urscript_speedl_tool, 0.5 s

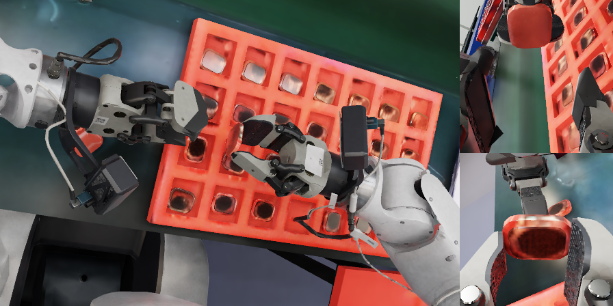R 262 566 -43, -93 10 34, 35 50 79, 36. L 195 572 -23, 97 4 -23, -15 86 -49, 45. Camera 709, 40 91 -9, 92 -40 0

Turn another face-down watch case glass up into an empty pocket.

speedl(in_tool([-0.054, 0.036, -0.165, -0.17, -0.84, -0.30]), a=5) # right
rq_move(209) # right
speedl(in_tool([0.000, 0.066, -0.073, -0.70, -0.61, -0.17]), a=5) # left
rq_move(157) # left
